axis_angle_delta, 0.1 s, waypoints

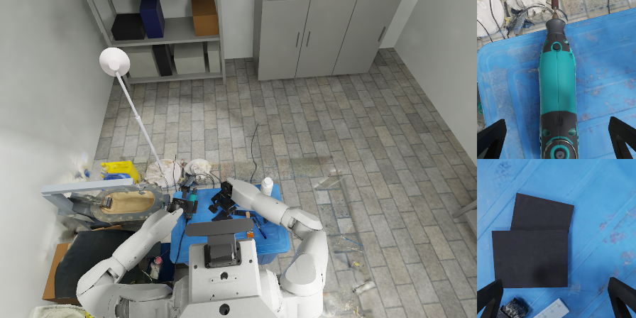R 515 21 50, -20 24 -95, 75 66 1, 89. L 548 206 89, 51 -13 -85, -25 -97 0, 89. Camera -97 -35 1456, 56 -4 -83, -9 -100 -1

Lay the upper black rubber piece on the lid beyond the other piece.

right position: -0.1 -0.2 -0.1; rotation: -0.11 0.80 -0.58 0.3; gripper: 8.9
left position: 0.2 0.0 0.1; rotation: -0.63 0.76 0.17 0.3; gripper: 8.9
